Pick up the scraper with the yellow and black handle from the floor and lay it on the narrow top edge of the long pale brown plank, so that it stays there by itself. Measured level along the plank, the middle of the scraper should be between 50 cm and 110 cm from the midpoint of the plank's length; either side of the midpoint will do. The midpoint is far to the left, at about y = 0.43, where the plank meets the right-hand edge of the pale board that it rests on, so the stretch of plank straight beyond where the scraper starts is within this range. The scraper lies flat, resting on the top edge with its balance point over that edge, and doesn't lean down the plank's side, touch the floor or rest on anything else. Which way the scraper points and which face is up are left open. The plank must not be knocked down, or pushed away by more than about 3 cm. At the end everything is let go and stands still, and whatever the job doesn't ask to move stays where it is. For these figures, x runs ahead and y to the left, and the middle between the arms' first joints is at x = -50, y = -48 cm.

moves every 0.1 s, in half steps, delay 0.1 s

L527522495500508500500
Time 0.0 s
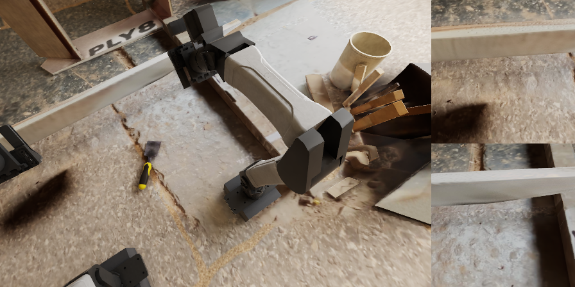C562 R483610368458564565583498555073 L379614296459568561583500555074

L552542489500514500500
L588580479499524498500
L611614475493532495500
L624634475490536495500
L628642476490538495500
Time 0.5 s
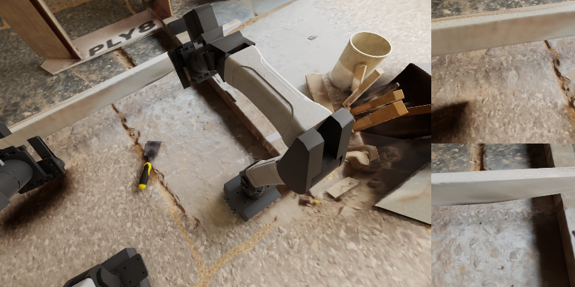C562 R483610368458564565583498555073 L392622295466563570590500544074

L623646480492536497500
L617652483490534498500
L606660490487532498500
L595666494487528498500
L571662502485524497500
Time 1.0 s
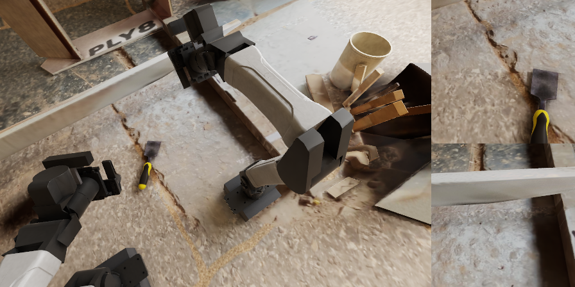C562 R483610368458564565583498555073 L418646298490560580599500513074

L551662501480522499500
L528634499479518500500
L519612491480518501500
L513574481483514502500
L509552471484510500500
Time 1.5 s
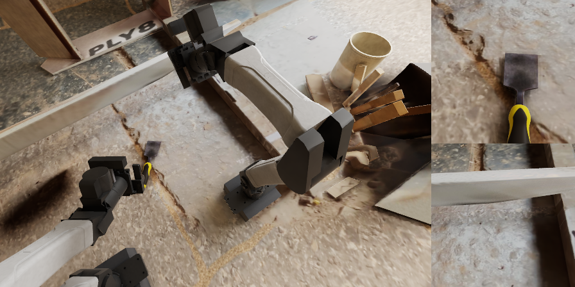C562 R483610368458564565583498555073 L426668306499561579600500501074

L507538468487506501500
L505536469487504501500
L502536469487504501500
L502536469487504501500
L503528473490502501500
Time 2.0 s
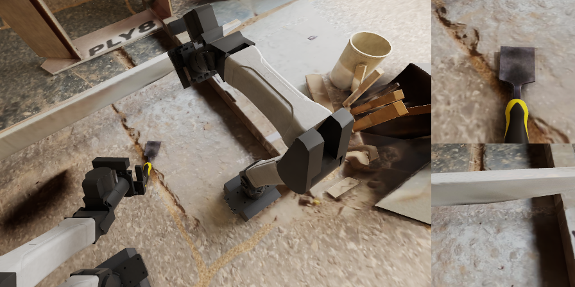C562 R483610368458564565583498555073 L426669305501562578600500499074

L503516485494502500500
L500506494
L500504497
hold
hold
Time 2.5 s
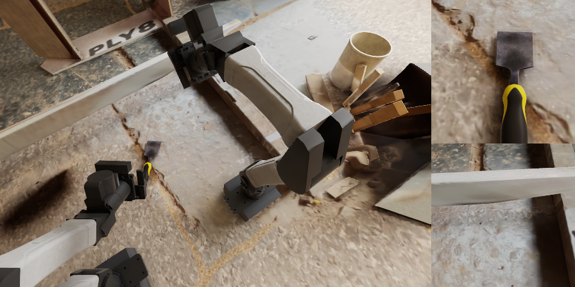C562 R483610368458564565583498555073 L427673302502566575600500497074

hold
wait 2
L504500520
L511504540500502500500
L513504560500504500500
L515492582507504499500
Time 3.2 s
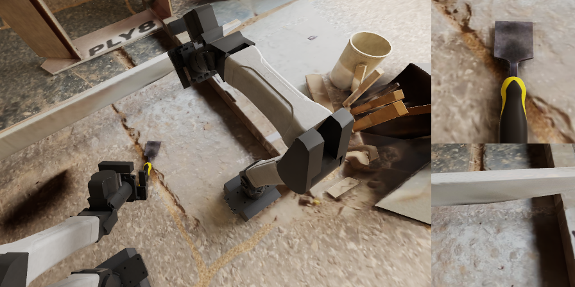C562 R483610368458564565583498555073 L428677302503569573600500496074

L512492585510504499500
L515500575508504501500
L513508560506504500500
L510510555506502500500
L508508549506502500500
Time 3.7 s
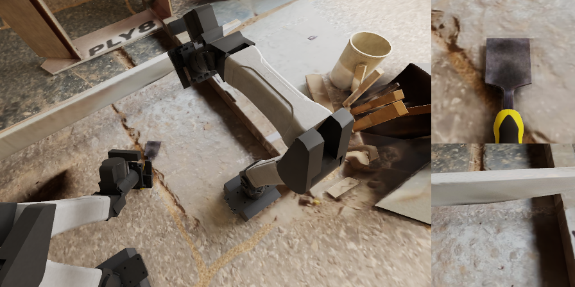C562 R483610368458564565583498555073 L430680313505568573600500494074

L508506543506502500500
L507502536506500500500
L505500533506500500500
L505492530507500499500
L504488529508500501500
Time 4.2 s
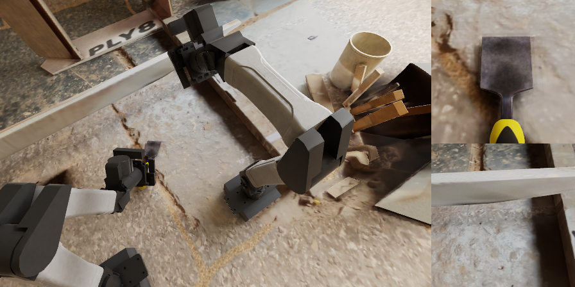C562 R483610368458564565583498555073 L430685316505568573600500493074

L504488526506500500500
L503488524
L503488524
L503488524
L503488524
L503488524
L503488524
L502490517
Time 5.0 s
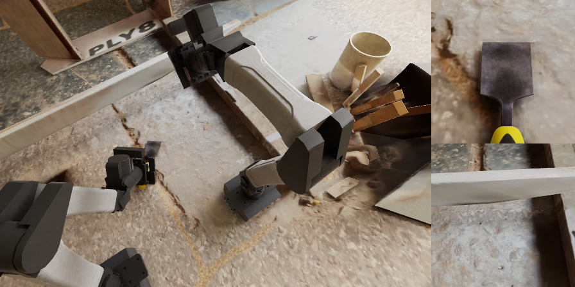C562 R483610368458564565583498555073 L430684318505567574600500493074

L501496507
hold
hold
hold
hold
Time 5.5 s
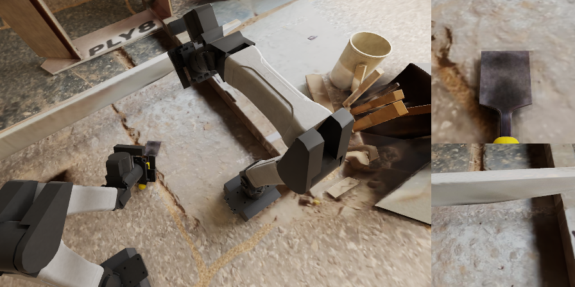C562 R483610368458564565583498555073 L431683320505566575600500493074

L500500500500500500460
L500500500500500500460
L500500500500500500460
L500500500500500500463
L500500500500500500473
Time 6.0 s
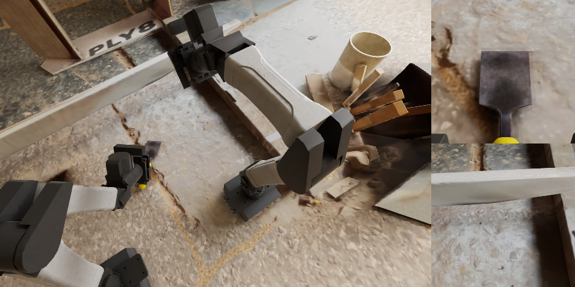C562 R483610368458564565583498555073 L431683320505566575600500493028

L500500500500500500474
L500500500500500500474
L502500499500500500474
L500478497
L500458494
L487414498502492499490
L475374511510482499490
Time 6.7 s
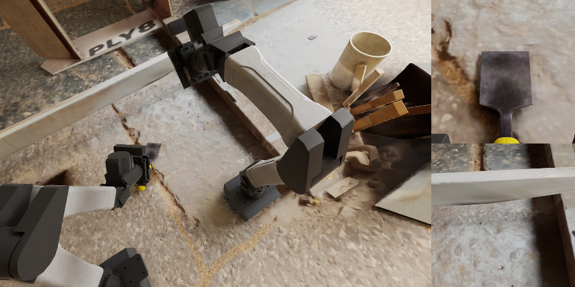C562 R483610368458564565583498555073 L431682317505571570600500493027

L450334540520470499490
L429318559524458500490
L405324561523450502490
L394334555520448501490
L386346552517448501490
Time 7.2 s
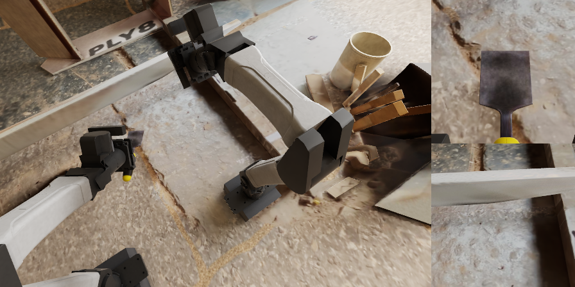C562 R483610368458564565583498555073 L421657321492572569600501510027

L380350551517448501490
L373356555518448503490
L368372556515448503490
L362400554510450502490
L357414552508450501490
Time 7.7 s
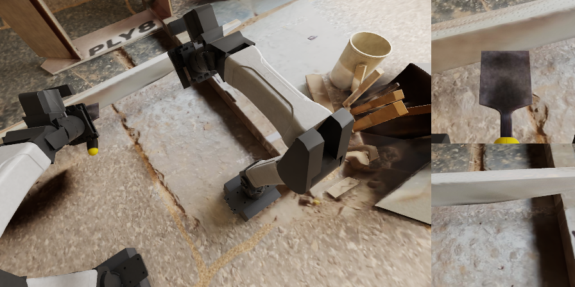C562 R483610368458564565583498555073 L398631331470568566592502540027

L360434553508456501490
L366446550510462502490
L394470539507474502490
L419488528507484502490
L454492514506490500490
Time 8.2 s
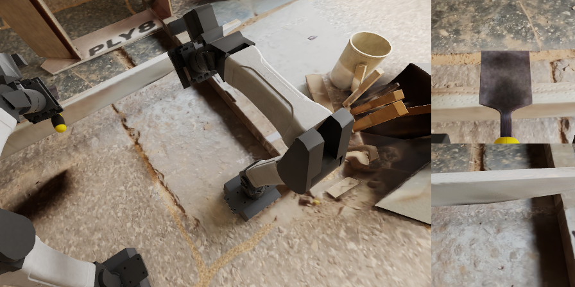C562 R483610368458564565583498555073 L375622341456568559581502559027

L474488507506494500490
L485480505507496502490
L487478503507496502490
L487480501506496500490
L487480501506496500490
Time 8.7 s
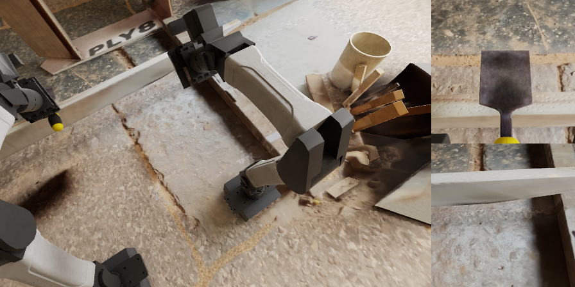C562 R483610368458564565583498555073 L371623343454568558579502561027

L487486501506496500490
L492494499
L496496498
L498496501
hold
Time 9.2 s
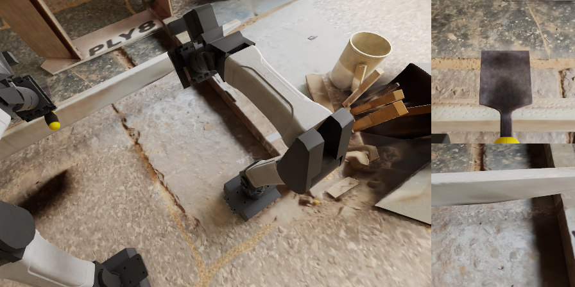C562 R483610368458564565583498555073 L369622343453567558579501562027

hold
hold
hold
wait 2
L488502513
L475504527
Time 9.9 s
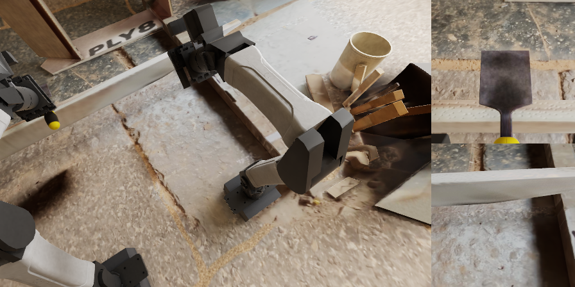C562 R483610368458564565583498555073 L369621343453566558578501562027

L464510541
L460524545
L464536541493504498490
L469540540493504498490
L477542531493504498490
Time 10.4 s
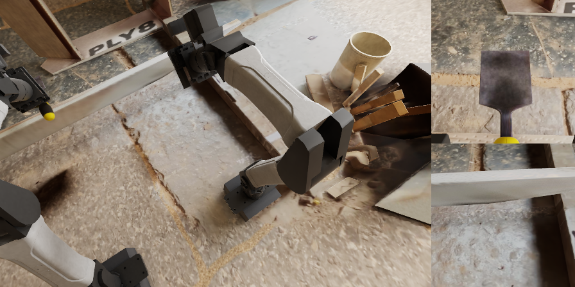C562 R483610368458564565583498555073 L362621351452564559577499564027

L484542524494506500490
L491542514493506501490
L495540510493506501490
L497536505494504500490
L500536503494504500490
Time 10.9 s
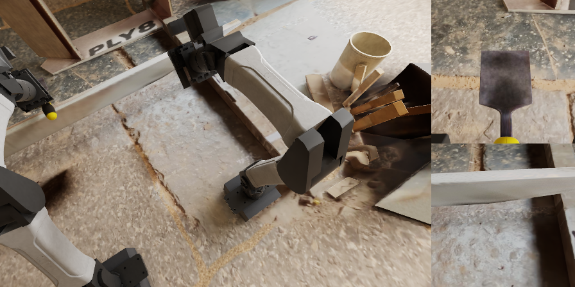C562 R483610368458564565583498555073 L358627356452565559577499564027

L502536499493504501490
L503540495490504498490
L506542492487504498490
L506540492487504498490
L506540492487504498490
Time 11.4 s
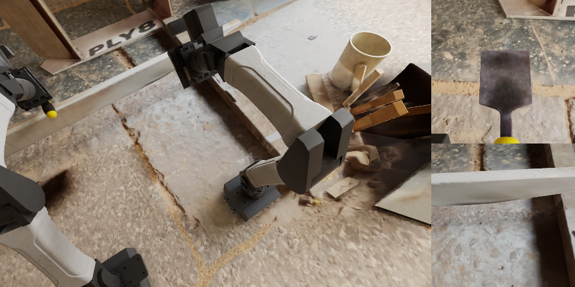C562 R483610368458564565583498555073 L357626357452563561577498564027

L506540492489504496490
L506538492490504498490
L505532493490504498490
L502518496
L502506499
L500494503
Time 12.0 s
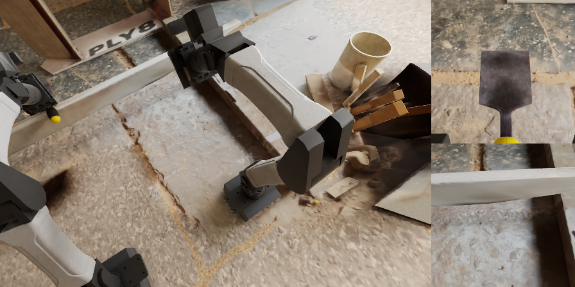C562 R483610368458564565583498555073 L358632356453567557578501562027

L501492502
L501492502
L498492501
L500492503
L498492501
L500494500
L500492503
L500494500
L500492500503500500526
L501494502503500500526
L500494500503500500524
L500494500
L500496497
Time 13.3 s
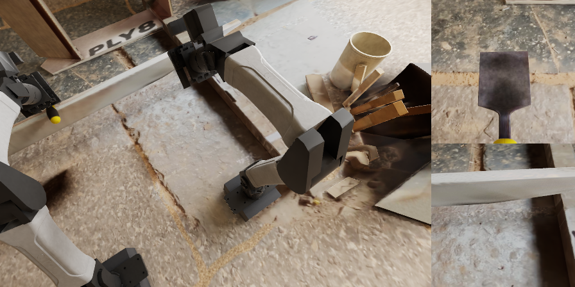C562 R483610368458564565583498555073 L358632356453567558579501562054

L500496497
L500496497
L500498497
L502488496500498500511
L502478493498500501511
L506458489498500501517
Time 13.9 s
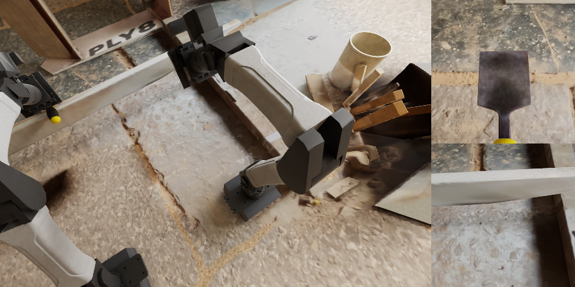C562 R483610368458564565583498555073 L358632356454567558579501562061

L511434488501500502510
L518406481507500505506
L527392474510500505500
L541390459512500505500
L549398450511500506500
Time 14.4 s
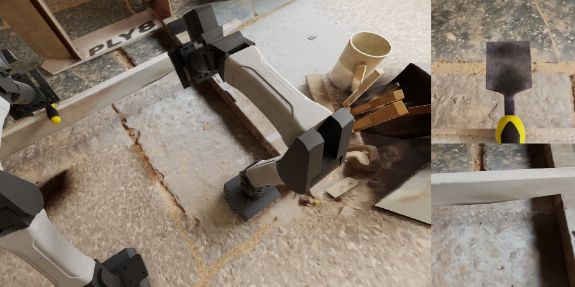C562 R483610368458564565583498555073 L361625349455570555579502562074

L556428443505500503500
L556458446
L549486450
L540496455496496498500
L526498472496494498500
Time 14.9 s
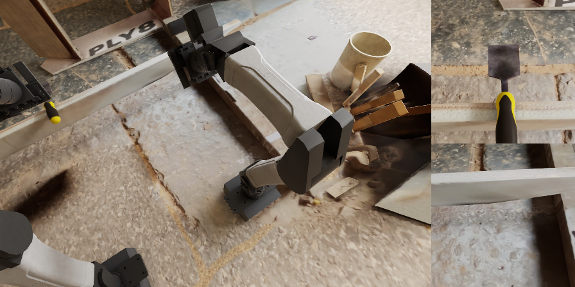C562 R483610368458564565583498555073 L369610340454566560580501560074

L517498486
L509500495
L507502496
L507502496
L507502496
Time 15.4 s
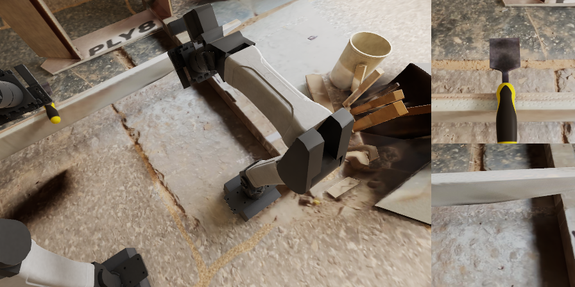C562 R483610368458564565583498555073 L372610337454567559579501561074

L506500498
hold
hold
hold
hold
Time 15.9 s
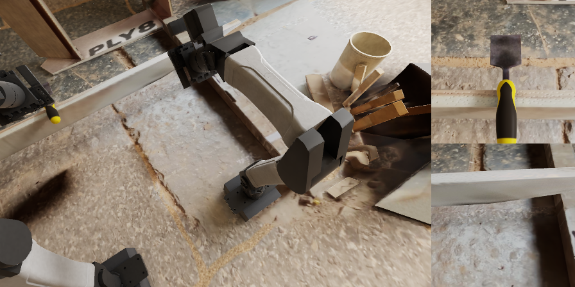C562 R483610368458564565583498555073 L373611336453567557578501563074

hold
hold
hold
hold
hold
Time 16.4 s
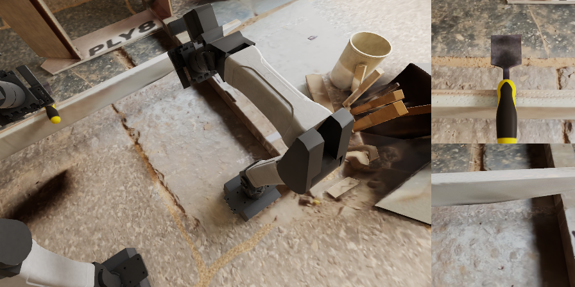C562 R483610368458564565583498555073 L373611336453567557578501563074

hold
hold
hold
hold
hold
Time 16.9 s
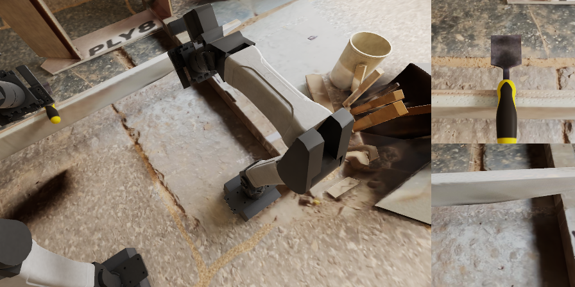C562 R483610368458564565583498555073 L373610336453567557578501563074

hold
hold
hold
hold
hold
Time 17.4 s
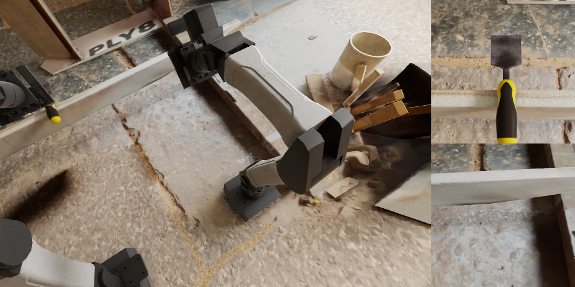C562 R483610368458564565583498555073 L373610336453567557578501563074

done
